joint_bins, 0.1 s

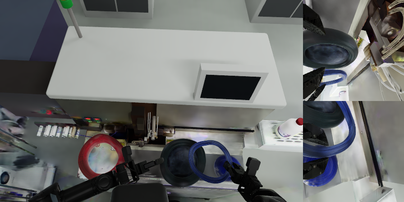R joints -59 -103 118 -119 -98 -14 -13, 302 -472 161, 64 0 -77, -22 -96 -18, 32. L joints -22 42 -69 -114 109 2 24, 325 -88 160, 37 -74 -56, 4 -59 81, 80. Camera 75 -40 1342, 47 -1 -88, -2 -100 -1

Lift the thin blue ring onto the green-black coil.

128 130 128 126 128 127 124 0 128 128 128 128 128 128 128 215
